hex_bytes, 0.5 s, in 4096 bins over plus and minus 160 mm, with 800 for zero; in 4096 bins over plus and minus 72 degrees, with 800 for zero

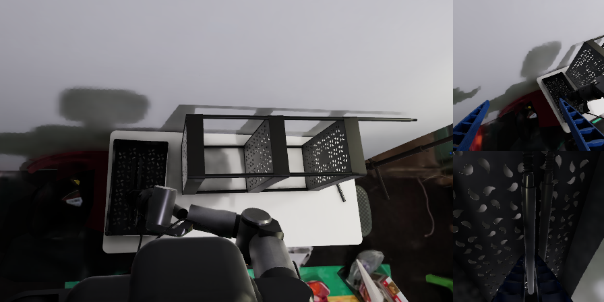R -105 1164 159, -30 91 27, -95 -32 1, 12. L -422 651 84, 28 56 78, 94 2 -35, 101. Camera 1196, 17 95 27, 98 -18 0

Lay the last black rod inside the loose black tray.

80E7EA8417FD7F67FBBBD800800800800800800000
